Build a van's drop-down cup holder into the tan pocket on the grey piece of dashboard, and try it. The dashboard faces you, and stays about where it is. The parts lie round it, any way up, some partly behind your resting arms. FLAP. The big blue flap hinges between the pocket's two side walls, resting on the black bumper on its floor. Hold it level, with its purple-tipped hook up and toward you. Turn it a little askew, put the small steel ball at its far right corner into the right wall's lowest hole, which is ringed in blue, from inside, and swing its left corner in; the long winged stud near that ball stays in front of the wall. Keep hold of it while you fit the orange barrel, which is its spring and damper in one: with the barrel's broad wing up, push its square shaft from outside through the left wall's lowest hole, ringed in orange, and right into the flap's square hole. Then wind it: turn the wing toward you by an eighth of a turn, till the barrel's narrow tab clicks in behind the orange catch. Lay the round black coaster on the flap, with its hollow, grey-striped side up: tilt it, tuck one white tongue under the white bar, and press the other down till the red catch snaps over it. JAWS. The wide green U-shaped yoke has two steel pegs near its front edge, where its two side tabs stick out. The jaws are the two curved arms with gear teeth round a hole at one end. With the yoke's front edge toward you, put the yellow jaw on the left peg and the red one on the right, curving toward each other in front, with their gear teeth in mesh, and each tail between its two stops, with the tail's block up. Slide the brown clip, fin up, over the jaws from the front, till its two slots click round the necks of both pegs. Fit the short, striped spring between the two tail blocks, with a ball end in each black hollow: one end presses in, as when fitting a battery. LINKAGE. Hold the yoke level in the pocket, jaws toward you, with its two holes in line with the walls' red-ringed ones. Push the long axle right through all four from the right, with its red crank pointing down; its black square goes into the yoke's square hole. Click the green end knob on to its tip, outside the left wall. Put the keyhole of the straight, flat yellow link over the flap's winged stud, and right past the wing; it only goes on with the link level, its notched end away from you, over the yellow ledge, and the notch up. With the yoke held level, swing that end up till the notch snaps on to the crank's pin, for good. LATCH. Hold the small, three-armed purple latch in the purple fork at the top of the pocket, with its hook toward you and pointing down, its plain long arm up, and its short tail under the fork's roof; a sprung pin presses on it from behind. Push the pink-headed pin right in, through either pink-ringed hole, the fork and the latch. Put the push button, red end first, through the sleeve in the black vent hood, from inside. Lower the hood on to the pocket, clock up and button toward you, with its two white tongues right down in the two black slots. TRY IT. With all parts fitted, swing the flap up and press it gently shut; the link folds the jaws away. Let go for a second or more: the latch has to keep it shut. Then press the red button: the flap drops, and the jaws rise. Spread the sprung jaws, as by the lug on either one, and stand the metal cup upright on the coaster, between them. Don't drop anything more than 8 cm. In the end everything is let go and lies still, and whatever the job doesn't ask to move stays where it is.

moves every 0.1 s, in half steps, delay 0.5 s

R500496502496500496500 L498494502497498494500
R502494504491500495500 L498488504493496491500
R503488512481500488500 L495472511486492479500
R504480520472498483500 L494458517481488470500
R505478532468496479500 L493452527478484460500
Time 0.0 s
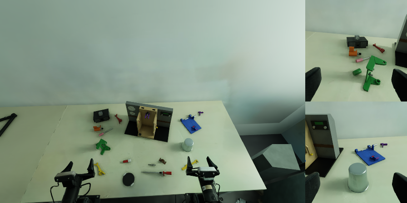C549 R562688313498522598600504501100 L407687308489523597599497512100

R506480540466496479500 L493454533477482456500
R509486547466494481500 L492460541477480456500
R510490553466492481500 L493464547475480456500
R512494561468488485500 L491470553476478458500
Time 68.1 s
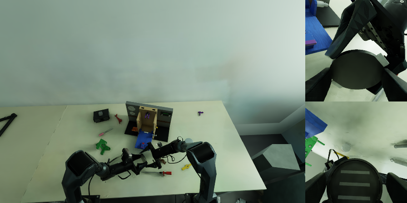C549 R486719320416552483543544421082 L487717320584537540554458427071

R500498500
hold
hold
hold
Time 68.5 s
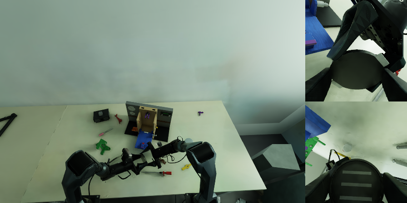C549 R486719321416552484543544421071 L487717320584537540554458427071

hold
hold
L500498500500500500514
L500498500500500500514
L500498500500500500510
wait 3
L496498500
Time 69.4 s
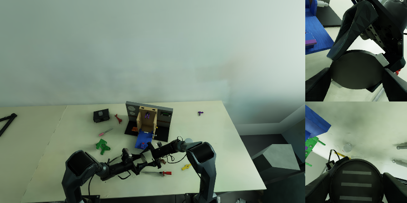C549 R486719321416552484543545422071 L487717320584537540554458427077

L492496497
L469488487
L445480477
R499492506504496496490 L440474484496500504500
R499486512511494489490 L449472491495500509500
R499472528522492478490 L458474520494494517460
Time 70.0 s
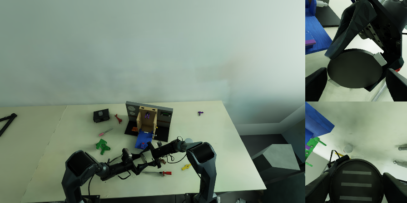C549 R486719321416552485543546422071 L487717319584537540553457427083

R500466542531492469490 L462476542492486523460
R501466546533494466490 L463478566495478525460
R501468546533494468490 L460478583497474524471
R502474540527496473490 L464484578498474520484
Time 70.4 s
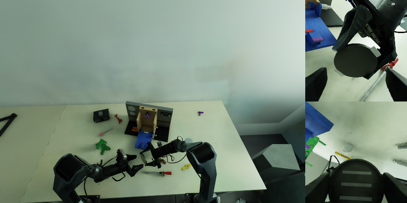C549 R486718321417554484545545423071 L479712317584537539553458427083

R502476538526496475490 L466490580500474518500
R500476538526496475490 L467494586500472516500
R500472540528496475490 L467496592502472516500
R500478534522498484490 L475500567499478510500
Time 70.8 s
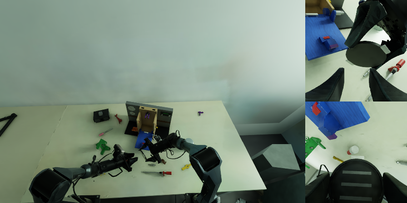C549 R486712326427567487555548432071 L474708323577547544562462432030

R500482536522498484490 L473506567497478510500
R498482538524498481490 L470508576495474513500
R496478541526496479490 L467508588495470513500
R497480545530496477490 L461510590495468513500
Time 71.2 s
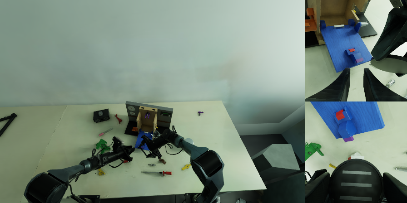C549 R486708330439579494567546442071 L469706337564555554575471441020

R497484547530496475490 L457510591493468513500
R496488543528498477490 L460510581493470513500
R496496543528498475490 L458510579493470513500
R496504543527498471490 L456512581491468511500
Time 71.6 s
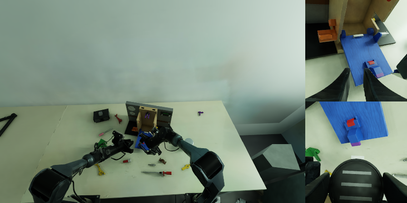C549 R487706333449586499574544448071 L465706348553559560583476450020

R496506539524498475490 L459512569491472509500
R496512543525498473490 L457514567489470509500
R497518545529496469490 L451514571487466511500
R496514537522496476490 L461512554491474509500
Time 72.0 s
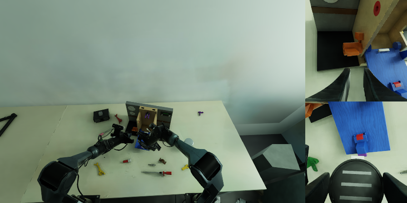C549 R487703338459591510580540456071 L461707360541564566591481462020

R496518539523498473490 L457514551489472507500
R494522543527498469490 L455516555485468508500
R495528549533498464490 L450520559483464508500
R495530549534498462490 L447522556481464508500
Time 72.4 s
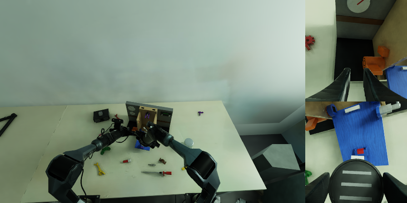C549 R487704343474594521587532462071 L455709371527568568596485477020

R495528551534496462490 L450524545479464506500
R495528551534496460490 L454526539477466506500
R494516537525498473490 L468520523482476504500
R495520529518498482490 L472520517484480502500
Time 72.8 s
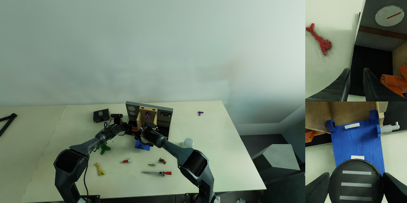C549 R487709349493594535592519467071 L448711382510574567599489497020

R494524523513498489490 L475518515484482502500
R492526521511498489490 L477518514484482502500
R492522517509498493490 L481514508488486501500
R491518511506496497490 L483514506486486501500
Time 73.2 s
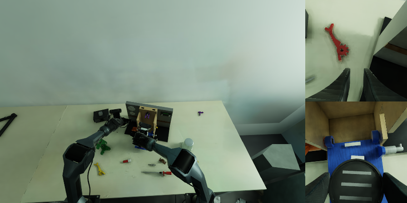C549 R487714355511586550596504471071 L442714389496581559599493515020

R491516509 L483516506486484499500
R491520507 L483516508484484500500
R490524505 L482516504486486499500
R492522505 L484518502486486499500
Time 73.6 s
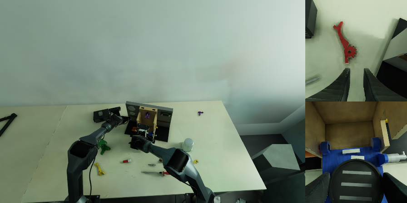C549 R488717358517583554596500471071 L440716391491584554597495523020

R492516505 L486518501484486498500
R492512503 L488514501488488497500
R492512503 L492510499492492499500
R492510503 L494506499
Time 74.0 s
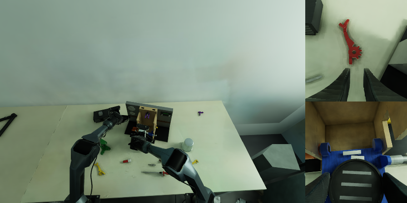C549 R488719358517582555596500471071 L438718392487587547595498531020

R492510505 L494504501
R494510503 L496502500
R496506500 L496502500
L496504500
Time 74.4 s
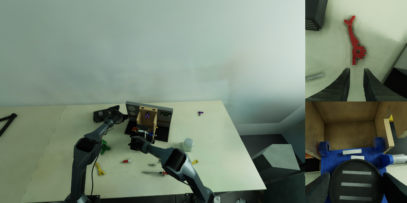C549 R488719359517582555596500471071 L437720392485590541593499536020

L496504500
hold
hold
hold
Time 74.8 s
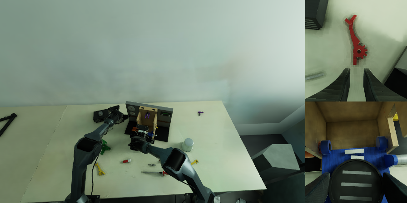C549 R487721359516581556596500472071 L436720392484590540593500537020

hold
R500502500 L498516502
R500504500 L497530506
R500508502500502498490 L493546513
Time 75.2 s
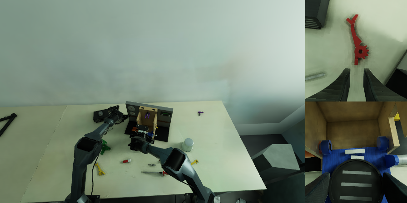C549 R487721359516581556596500472071 L436720392484590540593500538020

R500510502 L492556517
R503506506 L492548519
R505502512 L494536519
R501502512 L498518516
R497500512502500500490 L499506514
R493500511502498502490 L499498510
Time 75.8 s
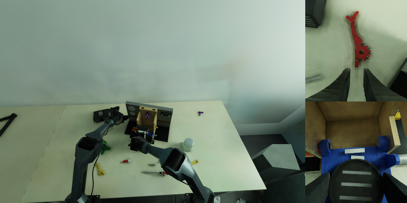C549 R487721359516581556596500472071 L435727393484591538593500538020

R489498509 L499496510
R483496508500498504490 L499496508
R481496506501498506490 L499496508
R477494506501496506490 L501496506502502500480
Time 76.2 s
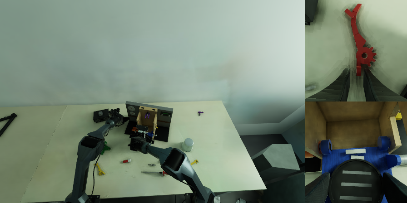C549 R486722360516581556596500472071 L434732394484591537593500538020

R474494505503494506490 L500498504502502500480
R479494508503492506490 L500500502500502500495
R483494510503490506490 L500500500500500500495
R487494511502488504490 L500482498500500500495
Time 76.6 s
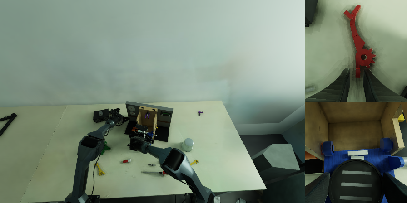C549 R486722360516581557596500473071 L434732395484591538593500538020

R489494511502486504490 L500464498
R487494511502488504490 L500464498
R489494513501488506490 L500458496
R491494513501488506490 L500458496
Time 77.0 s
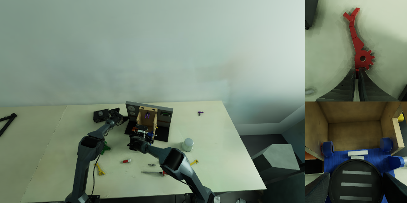C549 R486722360517581557596500472071 L434732396485591539593499538006

R493494515502488504490 L501462494
R491494513503492506490 L502470496
R495494515502490504490 L502480496
R498494516500490504490 L502488496
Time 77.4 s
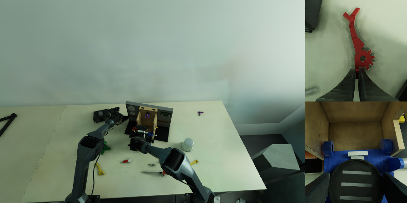C549 R486722360516580557597499475071 L434729396484590540593500537006

R502494518500490504490 L501490494
R504494518502490502490 L501490494
R505496510500492502490 L502492496
R505498508500492500490 L500496498
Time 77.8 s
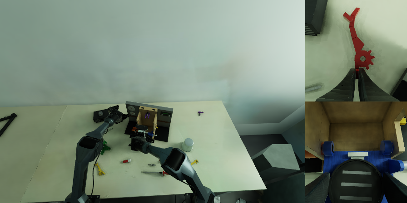C549 R486722361514580558597499477071 L434725396484590540593500537006

R504500504
R506500501
R504500502
R504500502
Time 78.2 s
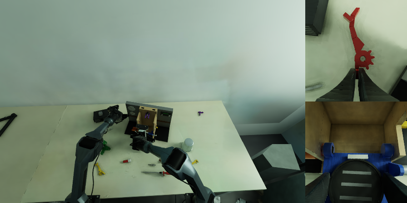C549 R487722361512581558598499481071 L434723396484590540593500538006

R504500502
R504500502
R504500502
R504500502
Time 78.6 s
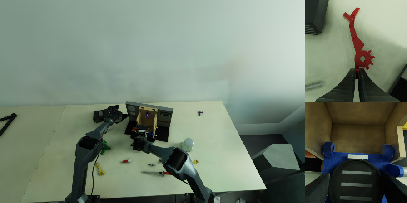C549 R487722361511580559599498484071 L434723396485591539593499538006

R504500502
R504500502
R504500502
R504500502
hold
R504500502
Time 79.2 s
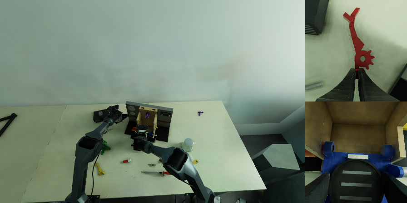C549 R487722361510580559599499485071 L434723396485591539593499538006

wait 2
R502502502504502498490 L486486485500496502495
R500502502510502497490 L473470471500492502495
R500502500512502497490 L455466452500486502495
R500502500512500497490 L442470444500482502495
R500502500512500495490 L438478440498480502495
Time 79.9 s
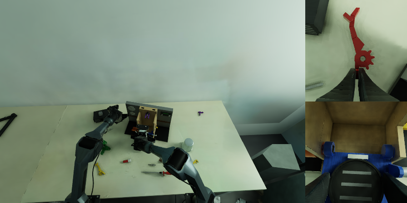C549 R487722361509581559599500485071 L434723396485591540593499538006

R498502500508500497490 L436496442500482502495
L438510442502482502495
L438520440502482502495
L455518456502488500495
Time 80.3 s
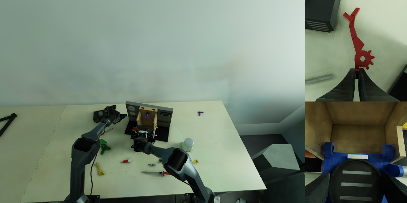C549 R487722361510578562599500484071 L429718389482591538590500543006

R498500500502500496514 L455516458502488500495
R498500500502500498510 L451516453502488500495
R498500500502500498507 L442520444502484500495
L453516457502488500495
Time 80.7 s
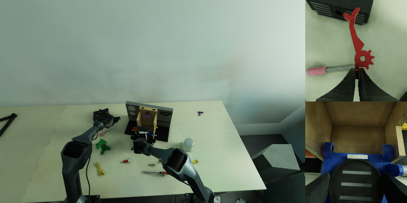C549 R487722361510577563599500484071 L418717379477591535585501552006

L453516457502488500495
L451518453502488500495
L444520443500486500495
L457518456500488500495
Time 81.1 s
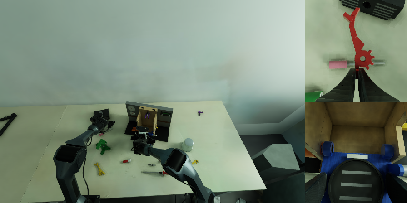C549 R487723361511576564599499484080 L410720371475591533581500559006

R500488500 L457518454500488500495
R500478500 L452518449502488500495
R500472500 L443522439500486500495
R500472500 L455518454500488500495
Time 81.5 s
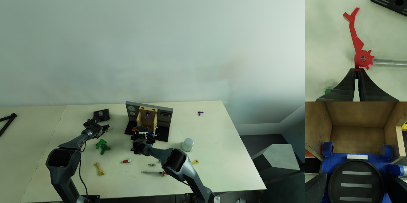C549 R487722361512576564599499484080 L403721364473591532577500564006

R498472500 L462530460500490500495
R498476500 L464542460500490500495
R497480494500500504460 L475544470500494500495
R495484488500500504460 L488540483
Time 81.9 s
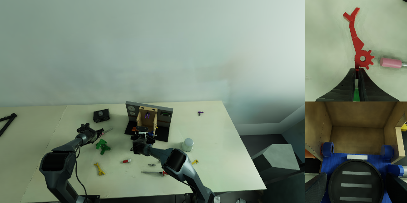C549 R487722361512576564599498484080 L393724354471591529571500571006

R492488479500498504460 L499530492
R491492471498498504472 L503522494
R491494467498498504485 L501516492
R493496467 L501514490
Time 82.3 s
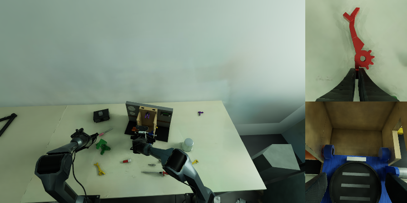C549 R488720361513576564599497483065 L387728348469591528566500575006

R495502474 L503514490
R498510484 L503514490
R501512492 L503512492498500500514
R501516494498500502500 L502508496500500500514
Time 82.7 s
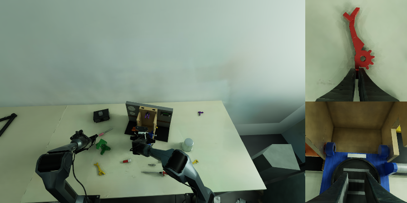C549 R487719359512576564599497484019 L386730348469591529566499575006

R499520492 L502504498500500500509
R499526492496498500500
R499528490 L506480495
R501532490494498499500 L511462491
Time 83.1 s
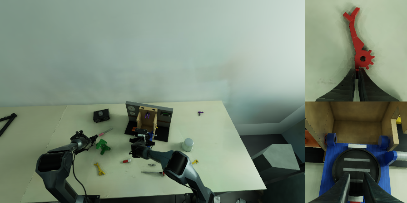C549 R487720356513576564599498483018 L386732347469591528566500575008

R501536488494498499500 L515442486
R503538488492498499500 L518434482
R503536488492498499500 L513450487
R501532488492498499500 L509470493
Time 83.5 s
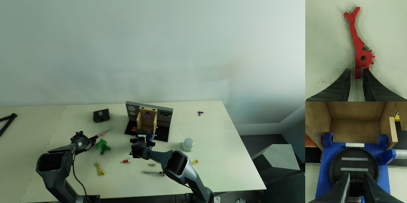C549 R487721356513575564598498482018 L386732347469591528566499575018

R501532486492496499500 L504484500
R501532486492496499500 L502488504
R501532486492498499500 L503488506
R499520486494498499500 L503488506
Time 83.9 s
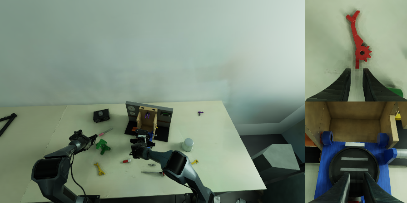C549 R487722356513575564598498482018 L388724345469591528566499576018

R498504484496498498500 L502488504
R499506486 L500492502
R497498486496496500500 L500496502
R494490484
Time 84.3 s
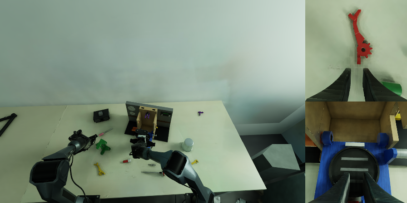C549 R487722356513575564598498482018 L389723344469591527566500576018

R494484484
R495480486498498502500
R495474490
R493468493502500504500
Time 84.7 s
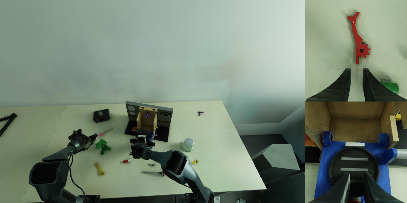C549 R487722356513575564598498482018 L389721345469591528566499575018

R496470496
R496468498
R494466499
R494470499
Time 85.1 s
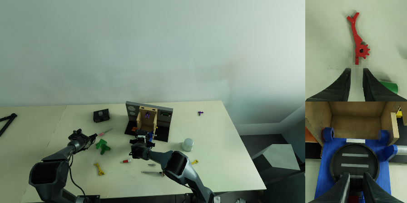C549 R487722354513577563599497483018 L389721345469591528566499575018

R492472501504498504500
R492474501505498506500
R492474501505498506500
R492474503504498504500
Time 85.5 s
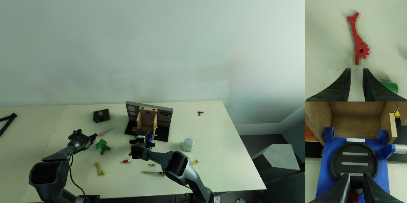C549 R487721354513577563598497483018 L389721345469591528566499575018

R492476501
R494480503
R496486502
R498492502
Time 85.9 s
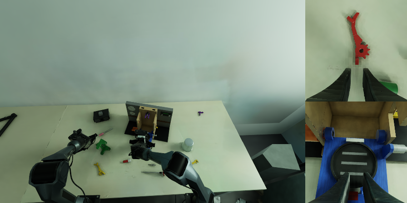C549 R487720353513577563598497483018 L389721345469591528566499575018

R500496502
hold
hold
R494496505500494502500 L500500500498506500507
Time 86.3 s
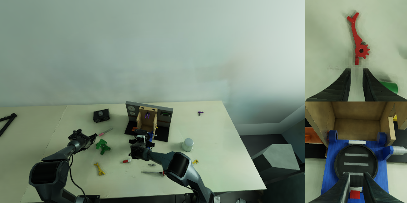C549 R486718353512576564599498484018 L389721345469591528566499575018

R489496509502488502500 L500500500496512500507
R474492517504474504500 L498500502492526499500
R462492522504464504500 L496498504490536499500
R458492522504456504500 L494498505488542499500
R460494522506454501500 L494496505488546499500
